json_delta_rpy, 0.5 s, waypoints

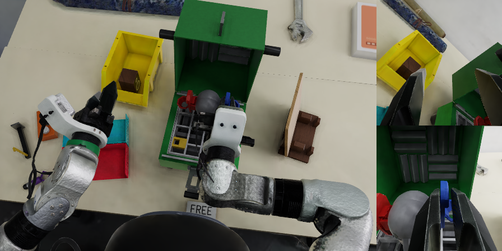R 356 -49 177, 99 -6 -11, -7 -100 -2, 7. L 348 187 194, 99 -2 -16, 10 -70 70, 47. Camera 81 -3 683, 40 4 -92, 11 -99 0

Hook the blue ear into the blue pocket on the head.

{"right": {"position": {"x": 0.0, "y": -0.1, "z": -15.4}, "rotation": {"roll": 0.0, "pitch": 1.0, "yaw": -0.4}, "grip": 0.00}, "left": {"position": {"x": 0.1, "y": 0.2, "z": 0.0}, "rotation": {"roll": -0.1, "pitch": 0.0, "yaw": 0.0}}}
